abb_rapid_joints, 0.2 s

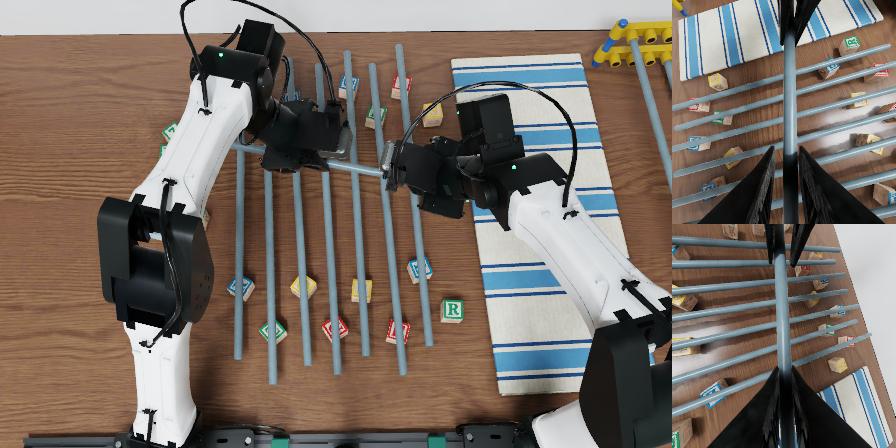R joints 16 96 67 -30 -23 -61, 380 -82 153, 37 49 -79, 93 -21 31, 12. L joints -15 126 113 -71 36 88, 412 46 154, -6 -58 -81, -97 22 -9, 23. Camera 17 31 925, 35 0 -94, -1 -100 0
T_ROB_R: MoveAbsJ [15.8,95.8,67.4,-30.2,-22.9,-61.2], vmax, fine, tool0;
T_ROB_R: g_MoveTo 11.8;
T_ROB_L: MoveAbsJ [-15.2,125.9,112.9,-71.0,35.5,88.5], vmax, fine, tool0;
T_ROB_L: g_MoveTo 23.5;

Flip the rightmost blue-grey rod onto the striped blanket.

T_ROB_R: g_MoveTo 0.0;
T_ROB_L: MoveAbsJ [-15.1,126.0,113.1,-71.3,35.5,88.6], vmax, fine, tool0;
T_ROB_L: g_MoveTo 25.7;
